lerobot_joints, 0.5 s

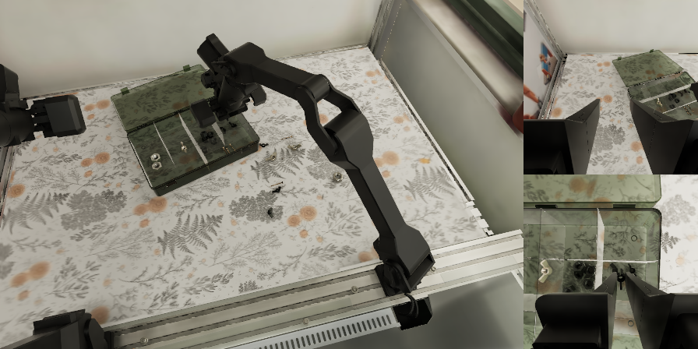R joints 29 138 123 -53 0 11, 486 -33 64, 32 18 -93, 33 -94 -6, 8. L joints -1 71 74 -46 0 0, 352 300 282, 74 -1 -67, -2 -100 -1, 35. Camera -119 7 716, 52 -12 -84, -23 -97 0
{"right_j1.pos": 29.3, "right_j2.pos": 138.3, "right_j3.pos": 122.9, "right_j4.pos": -53.0, "right_j5.pos": 0.4, "right_j6.pos": 10.6, "right_grip.pos": 9, "left_j1.pos": -1.3, "left_j2.pos": 70.7, "left_j3.pos": 74.3, "left_j4.pos": -45.5, "left_j5.pos": -0.5, "left_j6.pos": 0.5, "left_grip.pos": 41}

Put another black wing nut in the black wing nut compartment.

{"right_j1.pos": 29.5, "right_j2.pos": 139.1, "right_j3.pos": 118.2, "right_j4.pos": -47.4, "right_j5.pos": 0.2, "right_j6.pos": 10.6, "right_grip.pos": 0, "left_j1.pos": -1.3, "left_j2.pos": 70.7, "left_j3.pos": 74.3, "left_j4.pos": -45.5, "left_j5.pos": -0.5, "left_j6.pos": 0.5, "left_grip.pos": 41}
